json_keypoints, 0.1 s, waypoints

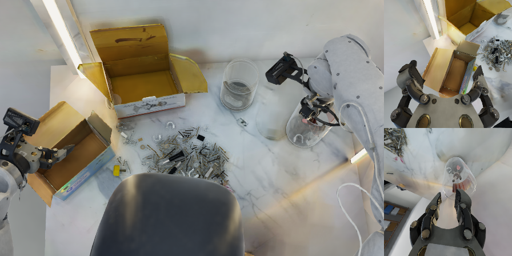R 506 -253 215, -1 -1 -100, 81 -58 0, 32. L 357 349 194, 80 -21 -57, -27 -96 -3, 121. Camera 89 -36 1273, 30 5 -95, 16 -99 0
{"right": {"points": [507.9, -251.2, 335.0, 485.0, -237.6, 215.1, 527.6, -268.1, 214.9]}, "left": {"points": [261.8, 373.7, 262.6, 338.2, 281.1, 192.5, 376.2, 416.5, 196.1]}}

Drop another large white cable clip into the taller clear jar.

{"right": {"points": [477.6, -198.2, 335.0, 454.0, -184.7, 215.2, 500.0, -208.9, 214.8]}}
